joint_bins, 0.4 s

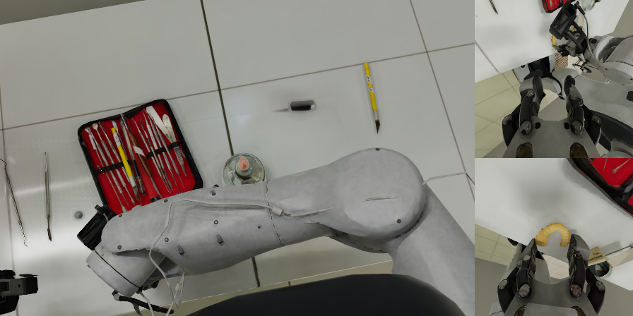R joints -4 -100 -19 -77 10 48 65, 283 123 19, 0 0 -100, 65 -76 0, 61. L joints -91 -26 114 -113 -58 -18 -53, 274 300 193, 0 -66 -75, 0 -75 66, 39. Camera 184 10 967, 27 -5 -96, -20 -98 0

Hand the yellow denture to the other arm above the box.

132 132 132 120 129 129 130 98 128 128 128 128 128 128 128 85
